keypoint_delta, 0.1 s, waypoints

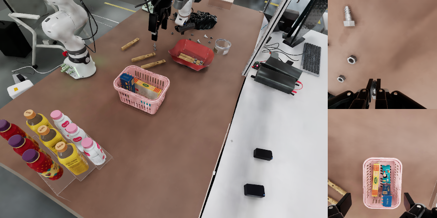R 6 392 662, -1 100 1, -39 0 -92, 91. L 203 782 1364, 9 93 37, -96 18 -22, 10. Camera 852, 5 80 59, 100 -6 0

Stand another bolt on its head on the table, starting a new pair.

R500500500502500504498500496 L442486495555498488529492494
